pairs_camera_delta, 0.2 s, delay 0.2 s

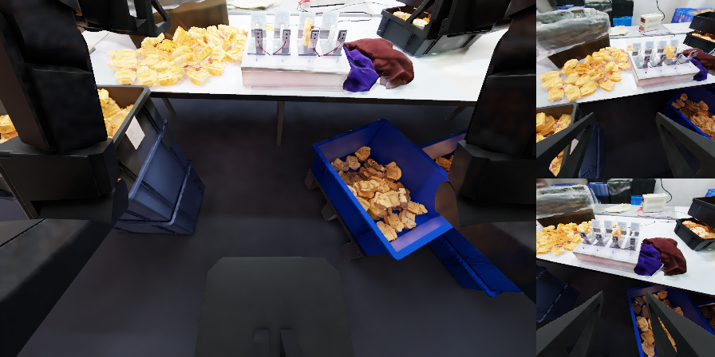R 292 -291 314, -17 -48 86, 98 -18 10, 59. L -231 -297 316, 19 -48 86, 98 18 -11, 87. Base. Camera 935, 0 -50 -86

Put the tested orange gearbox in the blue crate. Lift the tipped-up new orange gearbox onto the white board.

R: position x=+0 y=+0 z=+0 rotation rx=-0.1 ry=+0.0 rz=+0.0 grip=+2 | L: position x=+0 y=+0 z=+0 grip=+1 | base forward=+20 left=+1 turn_left=-0.1
